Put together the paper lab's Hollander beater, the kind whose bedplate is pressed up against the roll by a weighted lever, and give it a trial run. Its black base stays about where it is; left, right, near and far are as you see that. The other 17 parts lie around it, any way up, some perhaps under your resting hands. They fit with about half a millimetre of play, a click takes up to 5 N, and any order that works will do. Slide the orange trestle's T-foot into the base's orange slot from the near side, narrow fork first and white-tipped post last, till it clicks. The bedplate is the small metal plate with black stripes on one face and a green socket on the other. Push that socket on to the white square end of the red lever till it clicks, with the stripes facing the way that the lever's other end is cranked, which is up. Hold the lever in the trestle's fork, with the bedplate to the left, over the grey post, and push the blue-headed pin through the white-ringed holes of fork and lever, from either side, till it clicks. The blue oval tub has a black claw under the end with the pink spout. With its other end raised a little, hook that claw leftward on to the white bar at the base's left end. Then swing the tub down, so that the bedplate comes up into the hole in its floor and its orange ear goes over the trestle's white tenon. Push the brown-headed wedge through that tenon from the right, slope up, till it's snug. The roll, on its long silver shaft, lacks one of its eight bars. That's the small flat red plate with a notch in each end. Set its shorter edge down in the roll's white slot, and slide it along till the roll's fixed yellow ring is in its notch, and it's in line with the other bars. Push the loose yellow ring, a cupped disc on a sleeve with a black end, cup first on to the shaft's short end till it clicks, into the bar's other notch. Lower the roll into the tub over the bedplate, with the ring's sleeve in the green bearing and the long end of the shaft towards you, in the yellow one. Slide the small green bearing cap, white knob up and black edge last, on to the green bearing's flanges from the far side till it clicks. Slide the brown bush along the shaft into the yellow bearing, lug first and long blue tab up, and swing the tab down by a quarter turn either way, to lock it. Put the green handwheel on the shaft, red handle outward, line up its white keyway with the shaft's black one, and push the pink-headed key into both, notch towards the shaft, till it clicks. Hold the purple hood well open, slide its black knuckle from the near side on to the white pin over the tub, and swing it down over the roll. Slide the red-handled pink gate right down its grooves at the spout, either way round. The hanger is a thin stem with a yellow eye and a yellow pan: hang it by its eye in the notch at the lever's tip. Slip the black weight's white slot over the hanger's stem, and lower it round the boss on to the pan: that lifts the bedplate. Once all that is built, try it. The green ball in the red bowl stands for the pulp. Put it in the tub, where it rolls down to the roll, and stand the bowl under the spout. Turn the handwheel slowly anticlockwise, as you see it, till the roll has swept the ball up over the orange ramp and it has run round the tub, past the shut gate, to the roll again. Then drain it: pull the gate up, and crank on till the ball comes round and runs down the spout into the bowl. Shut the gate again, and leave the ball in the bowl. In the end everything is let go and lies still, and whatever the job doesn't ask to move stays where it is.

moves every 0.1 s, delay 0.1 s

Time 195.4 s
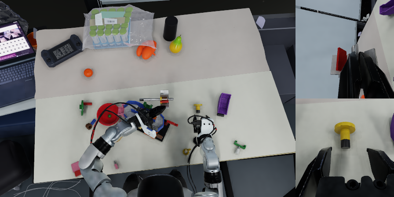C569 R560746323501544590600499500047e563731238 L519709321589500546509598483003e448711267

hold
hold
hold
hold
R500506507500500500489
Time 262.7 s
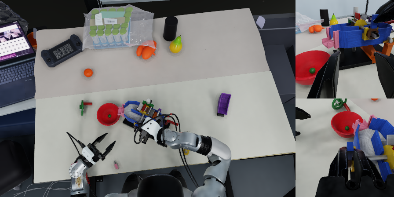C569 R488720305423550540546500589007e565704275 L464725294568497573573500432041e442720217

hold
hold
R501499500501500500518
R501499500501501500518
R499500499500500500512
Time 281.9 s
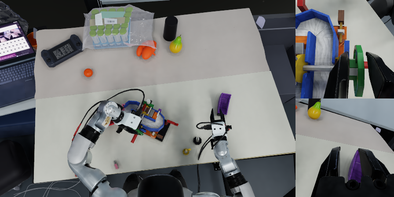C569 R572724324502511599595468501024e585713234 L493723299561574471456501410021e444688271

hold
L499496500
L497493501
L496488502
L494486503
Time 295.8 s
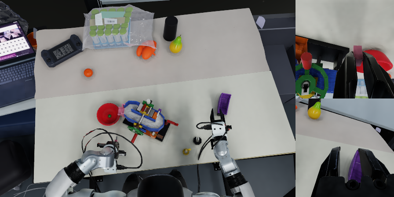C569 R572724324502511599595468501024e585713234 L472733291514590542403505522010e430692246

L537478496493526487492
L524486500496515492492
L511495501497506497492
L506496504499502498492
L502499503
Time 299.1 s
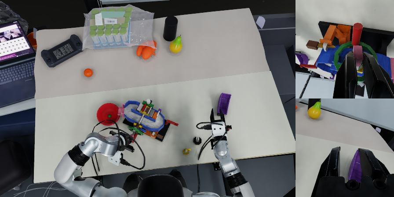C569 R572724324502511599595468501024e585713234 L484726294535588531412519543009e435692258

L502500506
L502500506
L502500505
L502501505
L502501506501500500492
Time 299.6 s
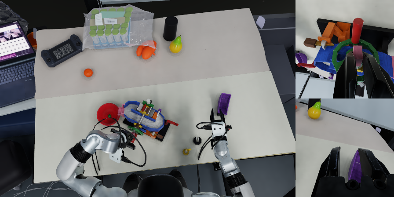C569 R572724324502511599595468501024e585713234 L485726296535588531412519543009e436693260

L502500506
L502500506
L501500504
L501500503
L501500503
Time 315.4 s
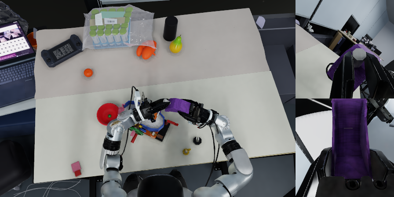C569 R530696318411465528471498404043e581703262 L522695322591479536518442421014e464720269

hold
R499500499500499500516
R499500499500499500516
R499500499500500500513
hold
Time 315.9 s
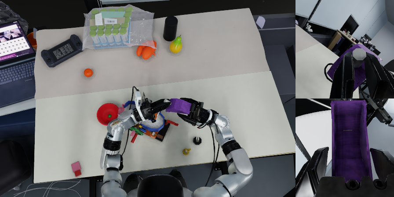C569 R530696318410465527472498404057e581703262 L522695322591478536517442421014e464720269

hold
R501501501
hold
R510499498
R518496496
R525492495498501505500
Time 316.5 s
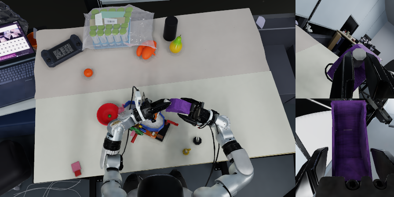C569 R533696317410465527471499404057e583702260 L522695322591478536517442420014e463719270

R527489496495503511500
R526485500488506526500 L494495498508500509490
R523481504484507539500 L489488496516500516490
R520480507481506547500 L485490492522501527490
R519481508480504548500 L484496489523501533490
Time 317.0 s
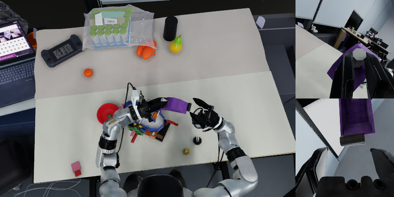C569 R542691318432441543470469410057e584705255 L518691321594488533526460412014e458713271

R518484506479500548500 L482504489521501538490
R517486505478497548500 L482509489519501539490
R514489504477493547495 L479517491515500541490
R511492503477489547495 L476522492513499542490
R508496501476485545495 L477526493508498536490
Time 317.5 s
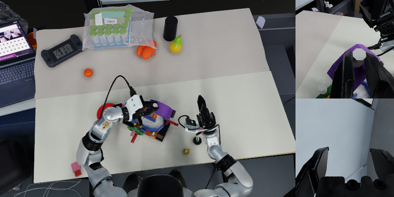C569 R550686321478429567510430430053e583711250 L509693315587536534534507406014e447698272

R505498499476481543500 L478528495504498530490
R500502497474477540500 L483525497500498520490
R496505495473474538500 L487520500499498514490
R491510492472471535494 L491514502498497508490
R487513489472468533494 L492509504499497505490
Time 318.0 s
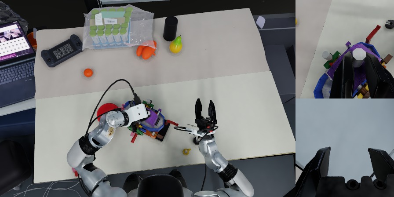C569 R551690320487461591572433481047e584713241 L503704312571562534528518406014e444690270

R482519485473466532493 L494503504500497502490
R480522482475466533500e500503474 L495500505
R478529479476466533500e495508475 L496499505
R479535477476467533500 L496499505500497500490
R482538476479471527500 L496499505500497500490
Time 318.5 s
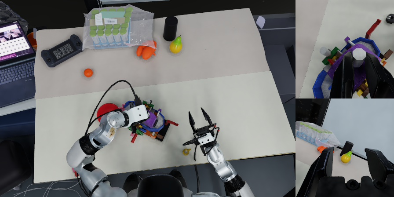C569 R543703313456485588588472539042e585713233 L503705311570563533528519406014e444690270

R485538477481475523500 L496499505500497500490
R491532482486483514500 L497498505
R496525486490489509500 L498498504
R498514491495495505500 L498498503
R499507495497498503500
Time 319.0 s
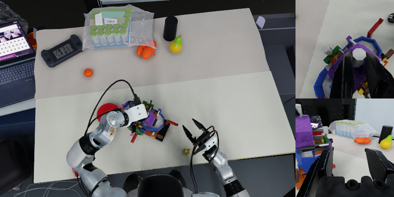C569 R540715306438491578578498562042e584715228 L502705312569563535530519406014e444690270

R498503496
R499503497
R499503497
R499503497
R499502497
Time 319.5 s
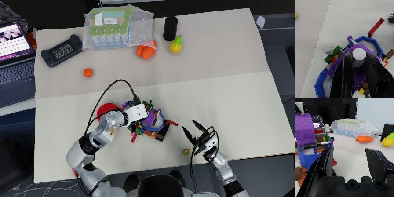C569 R540715306438492578578499563042e584715228 L502704313569563535530519406014e444690270

R499500498
hold
hold
hold
hold
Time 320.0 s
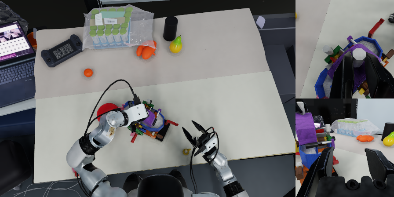C569 R539716305437492578578500563042e584715227 L502704313569563535530519406014e444690270

L501500503
L503500505
L504500507
L504502505
L502503502
L502503500
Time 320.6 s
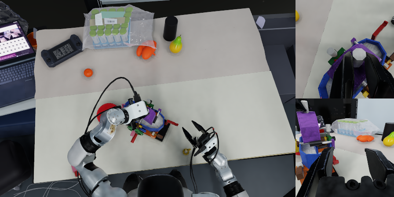C569 R539716305437492577578500563042e584715227 L502704315569563536531519407014e445689271

L503502499
L502502499
L502502499
L501502499
hold
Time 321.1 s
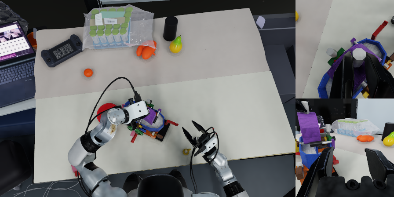C569 R539716305437492577578500563042e584715227 L502704315569563535530519407014e445689272

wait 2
L501501502
L502501503
L503500504
L503498505
L503498507
L504498509
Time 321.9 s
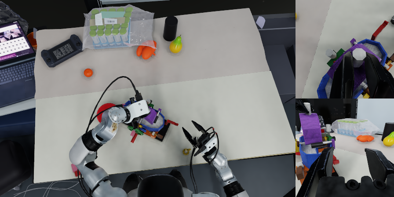C569 R539716305437492577578500563042e584715227 L503705316569564534530518406014e446689272

L504499508
L500500500500500500490
L500500500
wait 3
L497500499501499498490
L496500497502499497490
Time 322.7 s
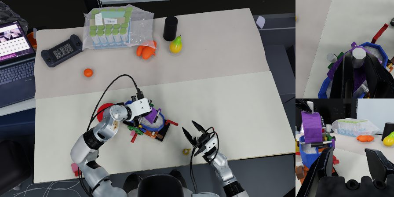C569 R539716305437492577578500563042e584715227 L504704317571562533529517406014e446690272

L494499496504498495490
L493499496505498494490
L495498497504499495490
L497498498503499497490
L498498499
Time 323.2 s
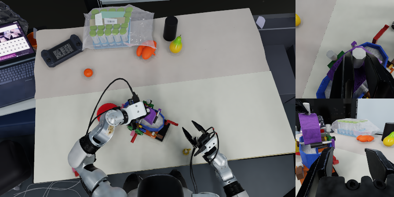C569 R539716305437492577578500563042e584715227 L503705315573556538532520407014e444693270

L499498499
L499498500
L499498500
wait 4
L501500499
hold
L502500499
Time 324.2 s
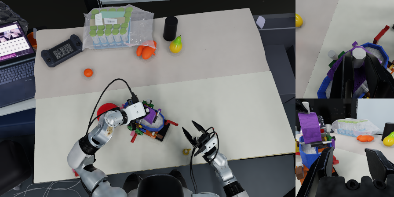C569 R539716305437492577578500563042e584715227 L502704315574555539533521408014e443693270

L502501500
L502500501
L502500501
L502500502
L503501502
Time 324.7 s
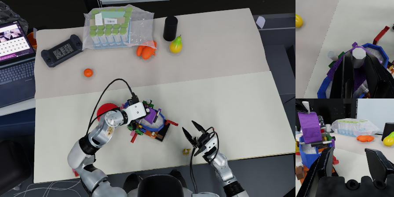C569 R539716305437492577578500563042e584715227 L503704315574555539533521408014e443693270

L503500502
L503500502
L502500501
L502501501
hold
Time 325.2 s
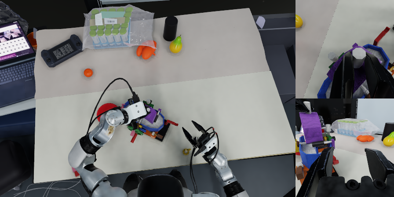C569 R539716305437492577578500563042e584715227 L503704316574555538533521408014e444693270

hold
hold
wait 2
L501500501
L502500503
L502500504
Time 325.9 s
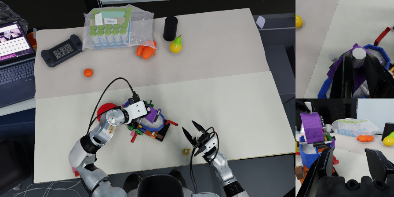C569 R539716305437492577578500563042e584715227 L504704317574556539533521408014e444693271

L502500504
L502500504
L502500504
L502500504
L502500504
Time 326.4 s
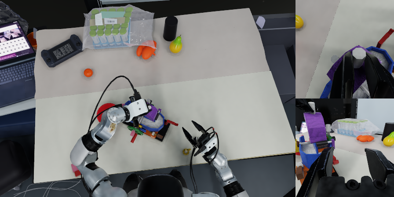C569 R539716305437492577578500563042e584715227 L504704319574556539533520408014e446693272

L502500504
L501500504
L501500504
L502500504
L502500504
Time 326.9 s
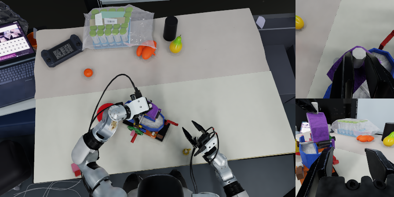C569 R539716305437492577578500563042e584715227 L505704320574556538533520408014e447692273

L502500504
L501500503
hold
hold
hold
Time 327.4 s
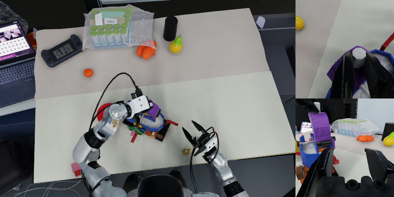C569 R539716305437492577578500563042e584715227 L506704321574556538533520408014e447692273

hold
L497500501498501497490
L495501502496501493490
L496500502497502493490
L494501502496501493490
L494501502496500492490
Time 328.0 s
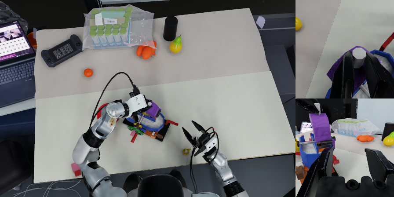C569 R539716305437492577578500563042e584715227 L504705322578552535532515406014e447694273

L494501502497500493490
L494501502496500492490
L493502502496500491490
L494501502496500492490
L495501502496500492490
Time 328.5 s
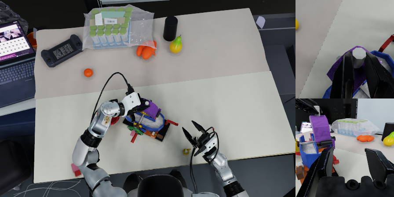C569 R539716305437492577578500563042e584715227 L502706323584544532533506406014e446697271

L494502503496500492490
L495501502497500493490
L495502502496500492490
L494503502496499491490
L495502502496499492490
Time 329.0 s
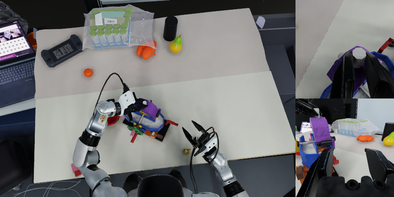C569 R539716305437492577578500563042e584715227 L500707324588537530534497406014e446700270

L496502502496500492490
L495503502496500491490
L495502501497500492490
L496502501497500492490
L496503502496500492490
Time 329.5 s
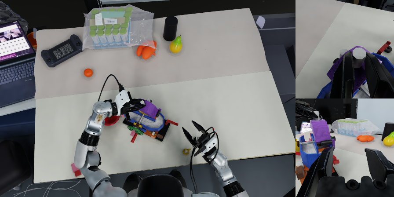C569 R539716305437492577578500563042e584715227 L498709325592528529533488406014e446703269

L496502501496500493490
L496503501496500492490
L495503501496500491490
L496502501497500492490
L496503501496500492490
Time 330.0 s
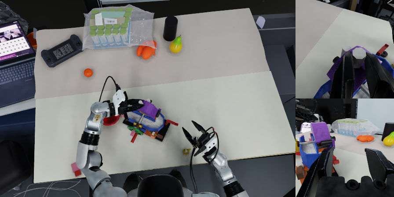C569 R539716305437492577578500563042e584715227 L497711326594520528531480407014e447705269

L496504501496500491490
L497503501496500492490
L497503501496500492490
L496503501496500491490
L497503501497500492490
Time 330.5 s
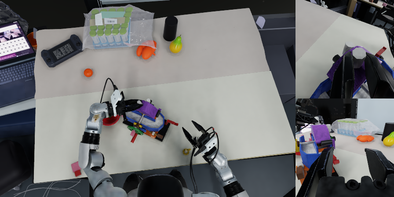C569 R539716305437492577578500563042e584715227 L496713326596511527529471409014e449707269

L497503501497500492490
L497504501496500491490
L497503500497500492490
L498500500498500495490
hold
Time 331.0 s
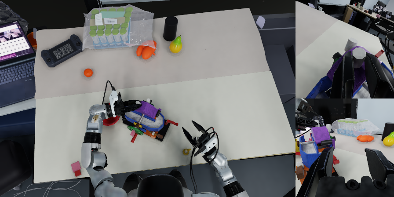C569 R539716305437492577578500563042e584715227 L495715327596503526526465410014e450709270

hold
hold
hold
L500499500500500499516
L500499499500500500516
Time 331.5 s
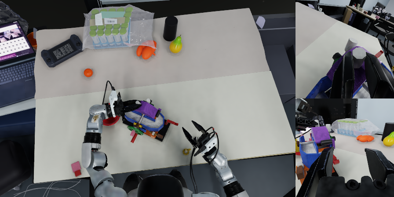C569 R539716305437492577578500563042e584715227 L494715327596502527526464410016e450709270

L500499499501501500512
L501499498
hold
hold
hold
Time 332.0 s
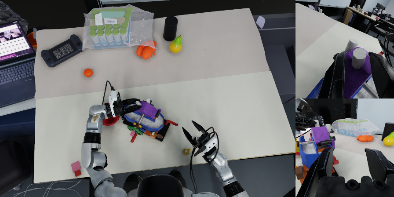C569 R539716305437492577578500563042e584715227 L494714327596502527526464410028e450709270

R491494490503492502500 L493496499
R482488480505484504500 L486492499
R475481471510475505492 L473492494502499501500
R471479467512469506492 L465492488503498501500
R474480469513471505494 L457498472508495501509
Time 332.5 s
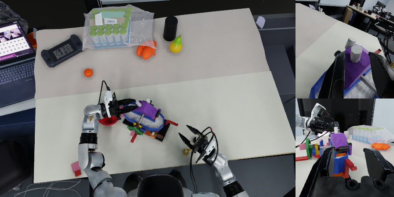C569 R531710296420481556558496581035e584715228 L486713325596504528527466410028e446709264

R478484473511475504500 L455503460511492501509
R484489480508483503500 L456504453514485500510
R488493486505488503500 L458499454517479500506
R494497493502494502500 L459498454515473503507
R498498497501497501500 L457497455514469507505
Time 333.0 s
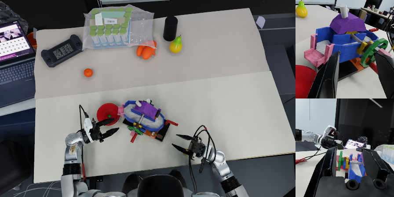C569 R524705287409472531535488593033e583717232 L466722303586504551551476417043e437713235

L457500455508464509507
L457504456504459509505
L459508458497456508506
L461510460493455506505
L463514460487456506500
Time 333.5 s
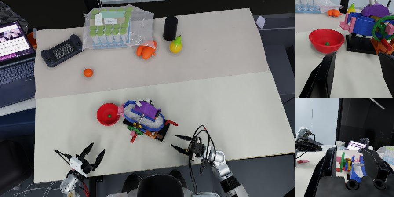C569 R524705287409471530535488593033e583717232 L449727282539511592591481464054e447709201

L464519458482457506500
L464525455476461509500
L463531451471464511500
L467532455472471509500
L471531459476477507500
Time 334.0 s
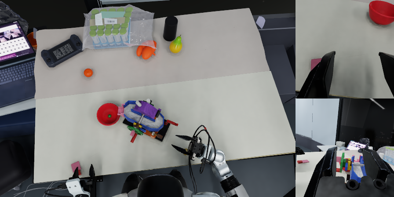C569 R524705287409471530535488593033e583717232 L434738264481542589596490526054e462702187

L479524468482485505500
L485520473485490503500
L490513480490494502500
L494509485493497501500
L496505488495498501500
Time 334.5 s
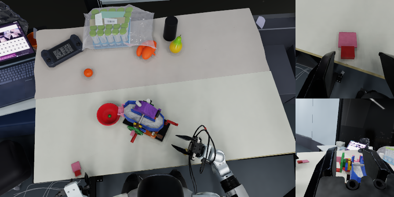C569 R524705287409471530535488593033e583717232 L429744258468553579592497539054e464700186

L497504489495498501500
L497504489495499501500
L497504489495499501500
L498502493497499501500
L498501496
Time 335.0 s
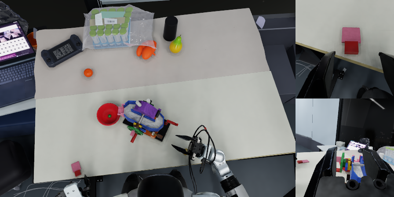C569 R524705287409471530535488593033e583717232 L429745255467555577592499540054e464699186

L499501497
L499500498
hold
hold
hold
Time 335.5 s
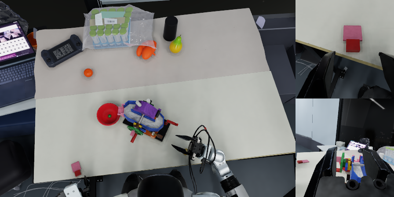C569 R524705287409471530535488593033e583717232 L428745255467556576592500540054e464699186

hold
L497507505500500500489
L495512509500500500489
L495513509499501500494
L497512507
L498511507
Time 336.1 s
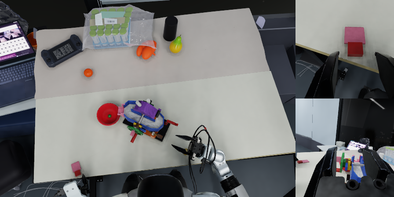C569 R524705287409471530535488593033e583717232 L426749258467556576592500540044e461703188

L498510507
L498509506
L499508506
L499507506
L499506506
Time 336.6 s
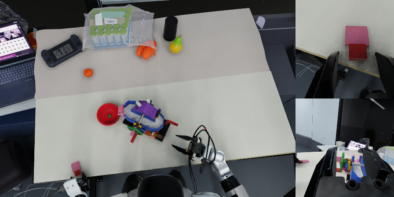C569 R524705287409471530535488593033e583717232 L425752260467556576591500540044e459706189

L500505505500501501489
L500504504500501501489
L501503503501501500462
L501501503501501500466
L501500503501501500477
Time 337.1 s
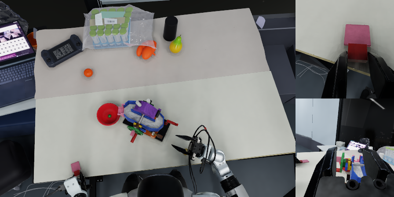C569 R524705287409471530535488593033e583717232 L424754261466556575591501541024e459707190

L502500503500501500477
L502500503500501500477
L502500502
L502500502
hold
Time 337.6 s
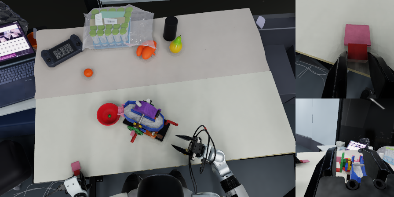C569 R524705287409471530535488593033e583717232 L425754261467556576592500540024e459707190

hold
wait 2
R494498502 L500492500
R489496504 L500483500
R484496505500500500494 L512467506504513509490
R484497504499500499494 L525457512508527518490
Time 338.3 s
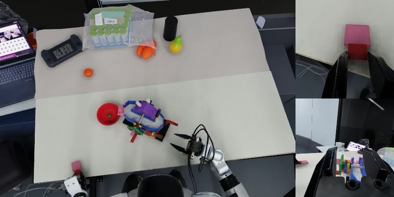C569 R522703288409470530535488593030e583717234 L426749261469556577593502536024e459705189

R487498503 L538451519514537525490
R490500502 L544450522519540527490
R494500501 L547453522522541528490
R497501500 L548458519523540529490
R498500499 L545464516522538530490
